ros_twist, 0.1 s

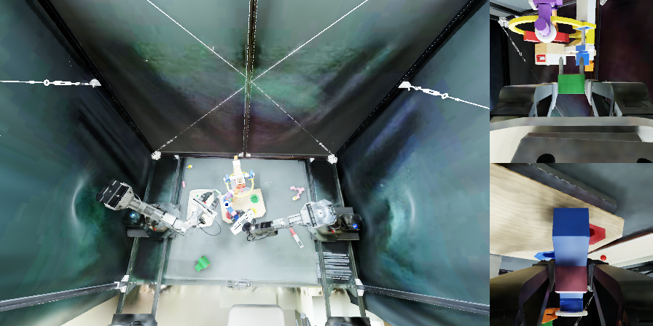R 32 57 75, 49 48 -72, -69 72 1, 26. L 90 135 271, 79 -56 -25, 58 81 -1, 29. Camera -218 19 1240, 44 -2 -90, 1 -100 2

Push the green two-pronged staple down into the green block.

right_twist: {linear: {x: 0.000, y: 0.000, z: 0.000}, angular: {x: 0.00, y: 0.00, z: 0.00}}
right_gripper: {position: 0.000}
left_twist: {linear: {x: -0.004, y: 0.006, z: -0.005}, angular: {x: 0.00, y: 0.00, z: 0.00}}
left_gripper: {position: 0.000}
